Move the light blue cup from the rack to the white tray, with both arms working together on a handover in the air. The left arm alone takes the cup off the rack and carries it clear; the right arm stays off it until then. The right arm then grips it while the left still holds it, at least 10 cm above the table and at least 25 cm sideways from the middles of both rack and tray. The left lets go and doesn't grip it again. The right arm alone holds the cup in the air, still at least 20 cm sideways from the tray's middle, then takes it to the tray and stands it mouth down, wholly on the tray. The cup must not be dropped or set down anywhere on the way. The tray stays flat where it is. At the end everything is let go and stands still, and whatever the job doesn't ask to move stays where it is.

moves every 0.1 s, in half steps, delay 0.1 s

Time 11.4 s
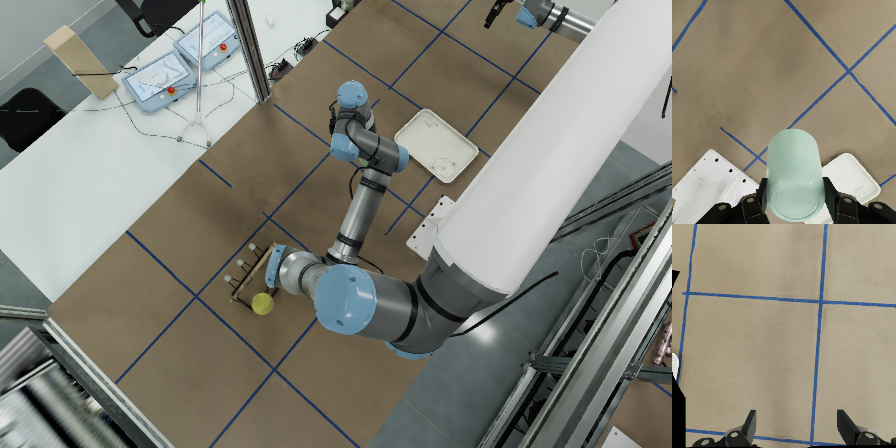C573 R648804554494600501557503582088 L527790407526597503491500600059

hold
hold
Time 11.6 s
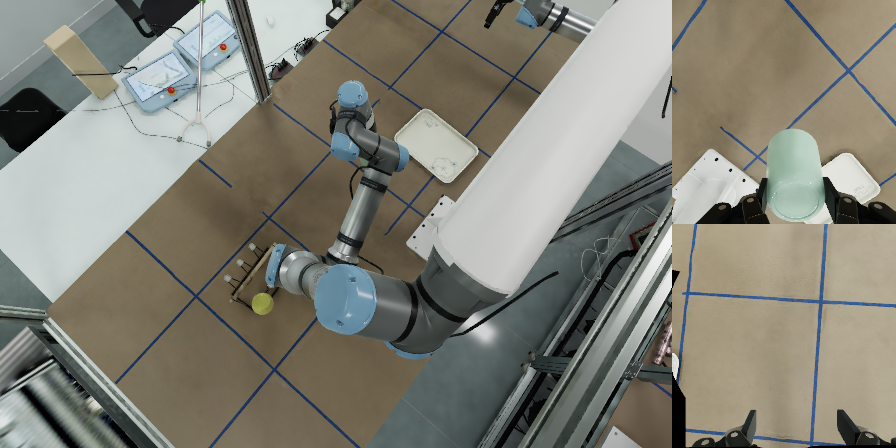C573 R648804554494600501557503582088 L528790407526597502491500600059

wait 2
R492502499502498500500
R466506499506490499500
R424512493515480495500
R371520482525466494500
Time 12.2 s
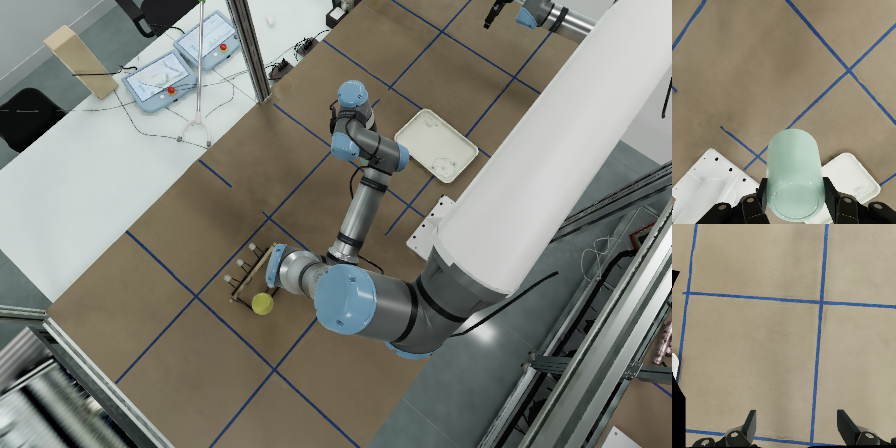C573 R647804554494600501556502583088 L528790407526597502491500600059

R313526460532454497500
R254532426540442504500
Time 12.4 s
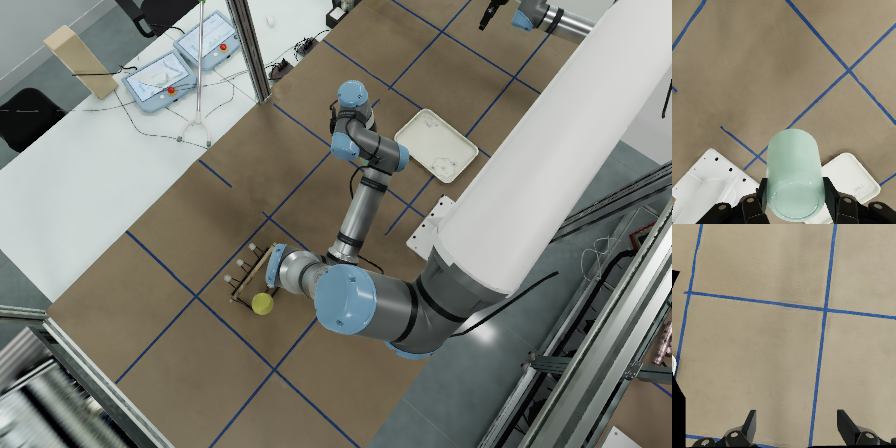C573 R638806553496600507549496587088 L528790407526597502491500600059

R294526432532452505500
R253528390533446513500
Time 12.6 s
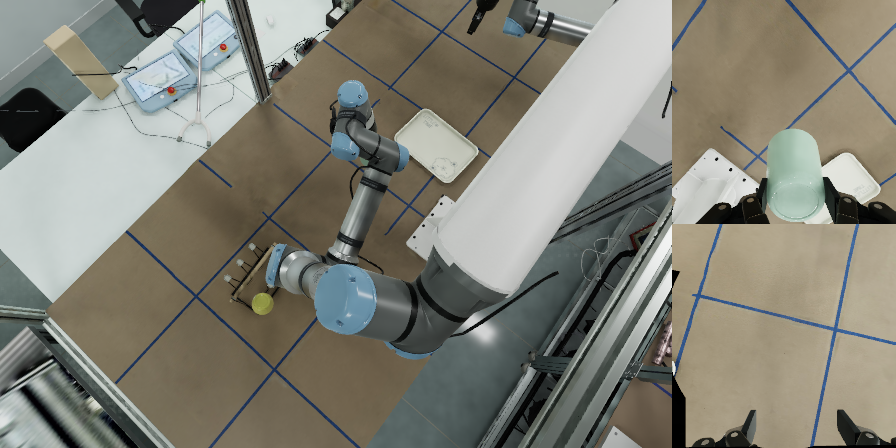C573 R627807551495599513541490591088 L528790407526597502491500600059

R316520408523460512500
R269522355526452521500
